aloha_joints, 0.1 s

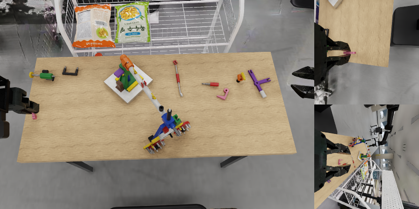R joints -39 -70 59 -54 -72 -23 84, 473 -402 240, 33 91 -24, 94 -34 0, 37. L joints -86 57 -109 -63 -61 -60 -18, 475 446 53, 12 1 -99, -8 100 0, 7. Camera 157 10 846, 38 -2 -92, -3 -100 0
[-1.497, 0.992, -1.908, -1.105, -1.072, -1.045, -0.310, 0.07, -0.676, -1.213, 1.021, -0.935, -1.263, -0.403, 1.467, 0.39]

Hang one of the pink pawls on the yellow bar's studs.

[-1.498, 0.998, -1.908, -1.112, -1.070, -1.048, -0.314, 0.00, -0.676, -1.213, 1.021, -0.935, -1.263, -0.403, 1.467, 0.40]
